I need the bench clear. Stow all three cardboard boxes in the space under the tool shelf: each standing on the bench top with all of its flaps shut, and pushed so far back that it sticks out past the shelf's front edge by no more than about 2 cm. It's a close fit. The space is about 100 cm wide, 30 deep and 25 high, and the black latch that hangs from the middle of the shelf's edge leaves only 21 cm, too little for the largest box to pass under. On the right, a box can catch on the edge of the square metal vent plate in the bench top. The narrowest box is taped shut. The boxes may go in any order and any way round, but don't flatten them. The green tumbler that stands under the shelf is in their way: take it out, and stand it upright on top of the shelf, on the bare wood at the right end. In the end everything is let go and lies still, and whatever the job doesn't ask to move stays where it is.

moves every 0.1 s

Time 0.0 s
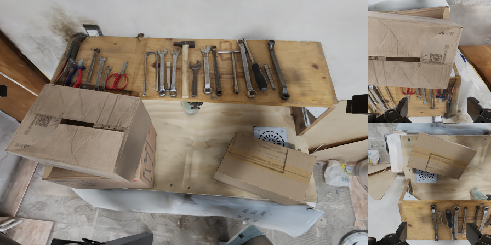C563 R580580297503588547400500508088 L397581314501589546400497509087

R502507498499504502500 L509502500498497499500
R504513497498508504500 L518503500497495498500
R509528494496518508500 L539507499493489496500
R514540491494526511500 L558510499489484494500
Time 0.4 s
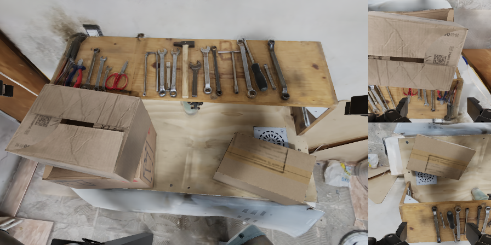C563 R581583296504589545401497514088 L401582314501590544400499505087

R518551488492533515500 L579514498485478492500
R520558486491538517500 L594517498483474490500
R521563485490541518500 L604518497481471489500
R521565484490542518500 L610519497480469489500
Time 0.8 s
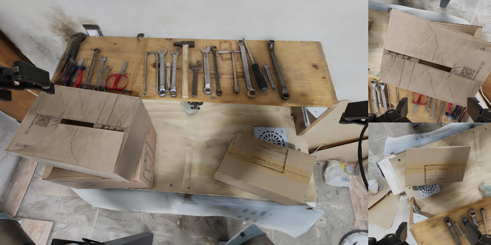C563 R585596293504593537411486543088 L422586314501595531401506484087

R522566484490543519500 L613520496479468489500
R522567484490543519500 L614520496479468489500
R522567484490543519500 L615521496478467489500
R522567484490543519500 L615521496478467488500
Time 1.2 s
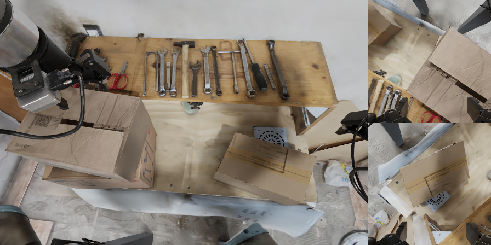C563 R590612289501596529434479572088 L449591313504599515410510457087

R521567484489543519500 L615522497479468488500
R521567484489543519500 L615524497479468488500
R521567484489543519500 L613529498480469489500
R521567484490543519500 L612534499480470489500
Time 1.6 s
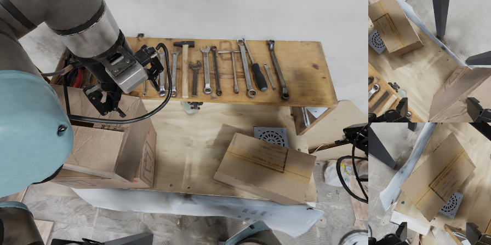C563 R595626286495598522463478590088 L473596313512599501424510436087

R521567484490544519500 L607545500481473490500
R521567484490544519500 L602554500483475491500
R520566485490544519500 L592567501486479492500
R520566485490543519500 L584577502488482493500
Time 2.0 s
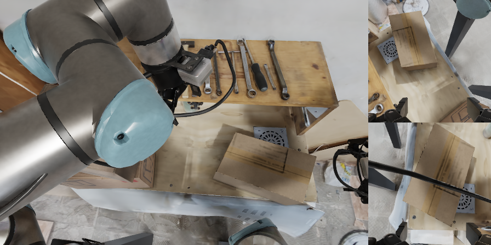C563 R601644282485598516506484599088 L501609313522597489442504418087

R520570485490542519500 L570589503491487495500
R519573486490541519500 L559597503493490496500
R515577488492533515500 L548604504496494498500
R511579491494525511500 L540608504498497499500
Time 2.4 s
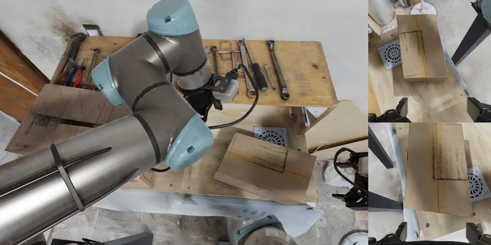C563 R606661279476596515539495592088 L517631314526595485450501413087

R507569494496516507500 L534610505
R503558496498509504500 L530612505
R501540498499505502500 L524608503
R500525499 L519604502
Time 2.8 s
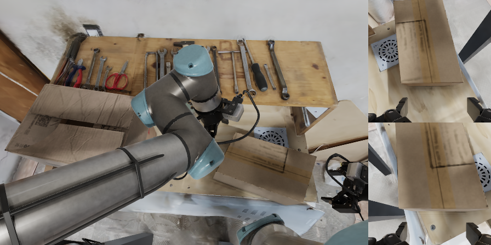C563 R607675278473595515548499588088 L524657315527595485451500413087

R500514500 L513586501
R500507500 L508570500
R500503500 L504547499
L502529499
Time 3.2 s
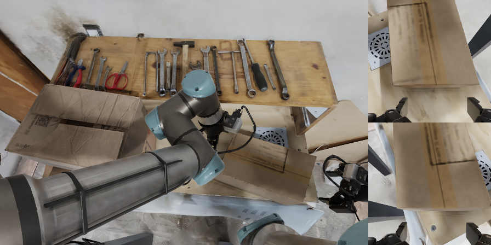C563 R607678278473595515549500587088 L527675316527595485451500413087

L501516499
L500508500
L500504500
L500502500
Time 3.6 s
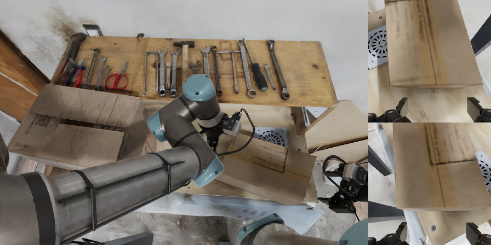C563 R607678278473595515549500587088 L527678316527595485451500413087

hold
hold
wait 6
R499507501 L501505500
R499513501 L502512500
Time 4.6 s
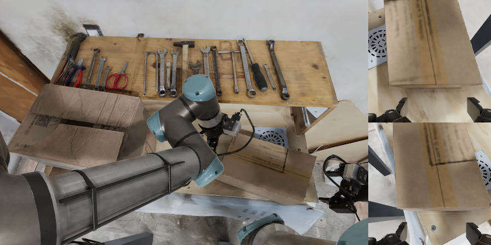C563 R607678278473595515549500587088 L527678315527595485451500413087

R497528503 L504527499
R495541503 L505542498
R493547504 L507548497
R491549505 L508550496
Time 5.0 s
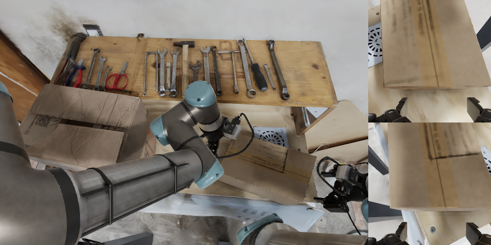C563 R607686279474595515549499587088 L528686315527595485451500413087

R487539507 L511540494
R484529508 L514530492
R484518508 L513519492
R485510507 L512511493
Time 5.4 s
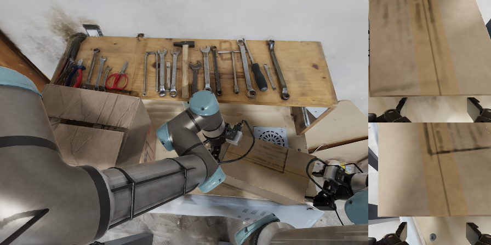C563 R604694280474595515549499587088 L531694314527595485451500413087

R488505505 L510506495
R491503503 L507504496
R493498502 L505499498
R495494501 L503494498
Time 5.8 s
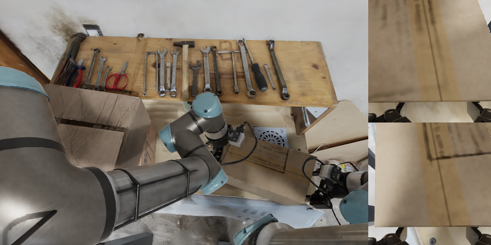C563 R602694281474595515549499587088 L533694313526595485451500413087

R496494500 L503494499
R496494500 L503494498
R497496500 L503495499
R497498500 L503497499
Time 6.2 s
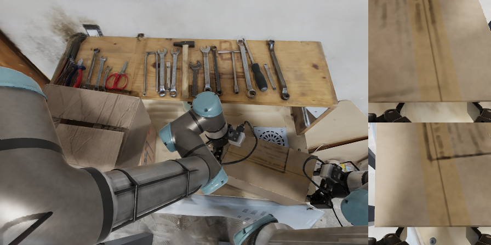C563 R602693281474595515549499587088 L532693313526595485451500413087

R497499500 L503498499
R497500501 L503498499
R497500501 L503498499
R497501501 L503498499
R496501500 L503498499
R496501500 L503498499
R497501500 L503498498
R496501500 L503499498
R496501500 L503499498
R496501500 L503499498
R501501507500496501500 L504499497499496499500
R506501515500493501500 L505499496499492499500
R515501531500485501500 L509499492499485499500
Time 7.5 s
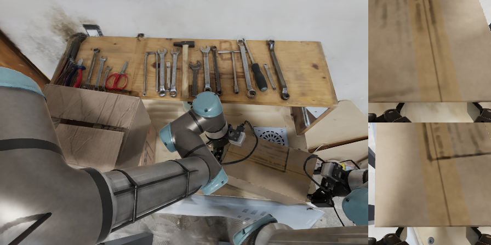C563 R603692283474595515547499588088 L533693313527595486454500411087

R523501544500478501500 L512499489500479499500
R527501555499473501500 L516499487500473499500
R529501563499469501500 L519498485500470499500
R525502561499472501500 L520498488500472499500
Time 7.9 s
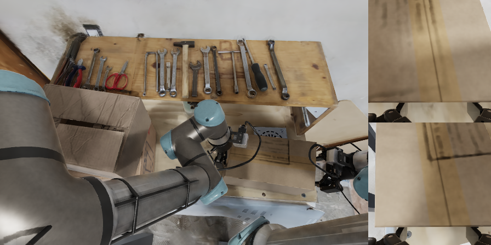C563 R609692293472595510531499595088 L535693310528595490470500405087

R520502557499475502500 L519498492500475499500
R513503552500482502500 L516499506500482499500
R508503550500488502500 L513500519500488499500
R504504545500493501500 L510501528500494499500
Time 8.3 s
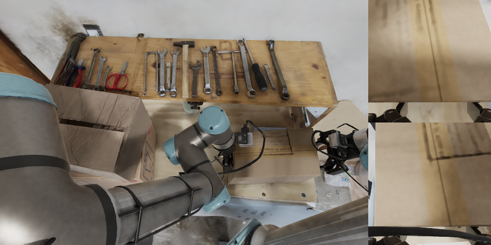C563 R615692308470595504512500599088 L539693310530595496489500401087

R502504542500496501500 L509501533500497499500
R499503530 L506501526
R498503520 L505501518
R505501510 L496500511
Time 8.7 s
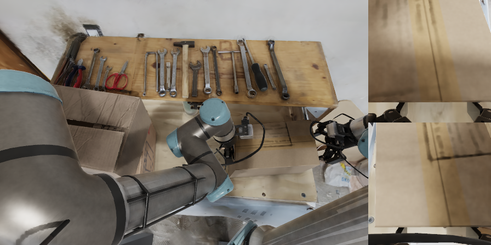C563 R616693316470595503509499600088 L540693317530595497491500400087

R512500503 L488499506
R516488497 L482487502
R520475493 L478476499
R516460487501495499500 L473455495
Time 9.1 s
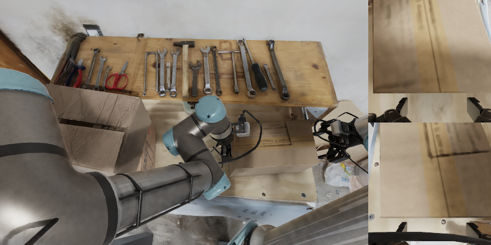C563 R619691316469595503509500600088 L537691318531595497491500400087

R512447482502490497500 L470438492
R496455478505479494500 L464422491
R482466475508470491500 L459412492
R465482472511459488500 L454406493
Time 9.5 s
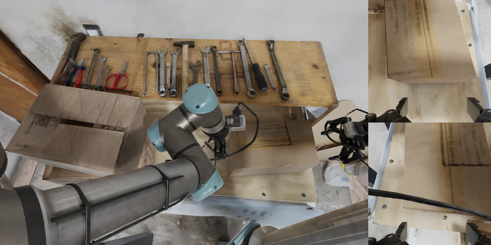C563 R620680312473596503495496600088 L529673316531595497491500400087

R453493470513451486500 L451403494
R446499469515446485500 L449402494
R442502468516443484500 L448402495
R440504468516442483500 L448401495
